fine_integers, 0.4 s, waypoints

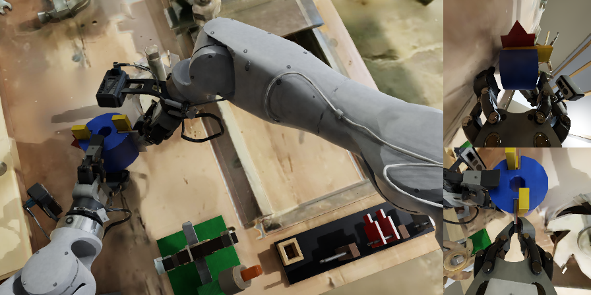R 514 104 67, -9 64 -76, 85 -35 -39, 5. L 509 177 58, 86 -37 -36, 41 5 91, 83. Camera 223 42 798, 30 -9 -95, -29 -96 0
51401,10376,6735,-21384,-12400,-3396,496,50925,17685,5756,15412,12685,6251,8254

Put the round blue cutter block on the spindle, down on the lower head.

51415,10382,6788,-21374,-12402,-3413,0,51140,17662,5896,15373,12701,6241,2617
